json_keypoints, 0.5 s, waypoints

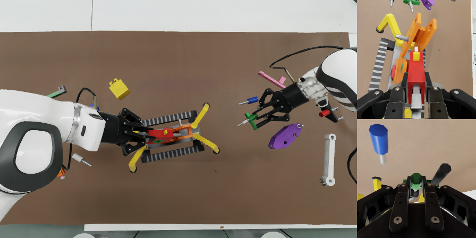R 557 -304 65, -37 61 -71, -86 -52 0, 22. L 479 83 208, -10 -71 -70, -90 -23 36, 25. Camera 462 0 748, 11 0 -99, 0 -100 0
{"right": {"points": [600.8, -376.2, 149.9, 574.5, -292.8, 65.2, 538.6, -314.5, 65.4]}, "left": {"points": [491.2, 168.2, 291.9, 458.8, 77.9, 216.4, 499.6, 88.3, 199.9]}}

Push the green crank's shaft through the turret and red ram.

{"right": {"points": [601.0, -375.9, 150.7, 565.4, -298.6, 65.5, 548.3, -308.9, 65.5]}, "left": {"points": [493.0, 168.5, 289.6, 473.4, 81.1, 209.1, 491.7, 85.6, 202.3]}}
